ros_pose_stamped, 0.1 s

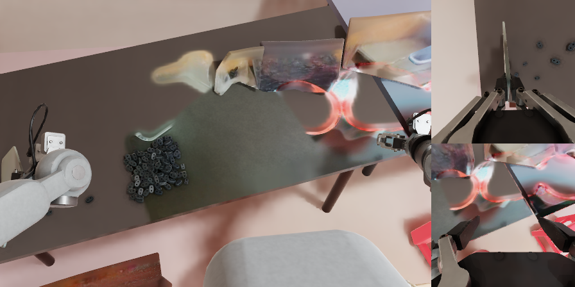R 546 -444 131, 63 -13 -77, -20 -98 1, 100. L 470 497 152, 29 60 -75, 12 -80 -59, 5. Camera -8 69 1098, 51 -4 -86, -7 -100 0
right_pose: {position: {x: 0.5456, y: -0.4441, z: 0.1305}, orientation: {x: 0.935, y: -0.092, z: 0.340, w: 0.037}}
right_gripper: {position: 0.1004}
left_pose: {position: {x: 0.4701, y: 0.4969, z: 0.1518}, orientation: {x: -0.934, y: -0.012, z: -0.160, w: 0.319}}
left_gripper: {position: 0.0049}

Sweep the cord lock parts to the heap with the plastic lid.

right_pose: {position: {x: 0.5457, y: -0.4441, z: 0.1305}, orientation: {x: 0.935, y: -0.093, z: 0.340, w: 0.037}}
left_pose: {position: {x: 0.4731, y: 0.4923, z: 0.1459}, orientation: {x: -0.935, y: -0.013, z: -0.165, w: 0.314}}
left_gripper: {position: 0.0000}
